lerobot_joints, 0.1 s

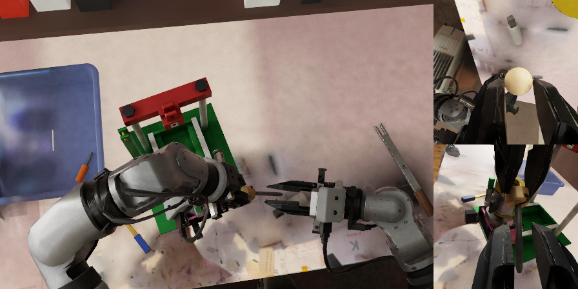R joints -9 -60 0 -26 45 5 54, 231 -78 146, 23 95 -21, 95 -18 26, 18. L joints -110 46 -61 -2 88 -78 28, 236 -31 162, -6 -56 -83, 98 14 -17, 23. Camera 107 22 899, 27 -3 -96, -9 -100 0
{"right_j1.pos": -9.0, "right_j2.pos": -60.0, "right_j3.pos": -0.1, "right_j4.pos": -26.2, "right_j5.pos": 44.7, "right_j6.pos": 4.9, "right_j7.pos": 54.4, "right_grip.pos": 23, "left_j1.pos": -109.9, "left_j2.pos": 46.4, "left_j3.pos": -61.1, "left_j4.pos": -1.9, "left_j5.pos": 87.8, "left_j6.pos": -77.8, "left_j7.pos": 28.1, "left_grip.pos": 29}

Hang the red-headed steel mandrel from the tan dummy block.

{"right_j1.pos": -6.1, "right_j2.pos": -63.5, "right_j3.pos": -6.0, "right_j4.pos": -26.7, "right_j5.pos": 49.9, "right_j6.pos": 5.5, "right_j7.pos": 56.5, "right_grip.pos": 25, "left_j1.pos": -112.1, "left_j2.pos": 49.0, "left_j3.pos": -64.8, "left_j4.pos": 0.7, "left_j5.pos": 75.6, "left_j6.pos": -76.9, "left_j7.pos": 19.3, "left_grip.pos": 0}
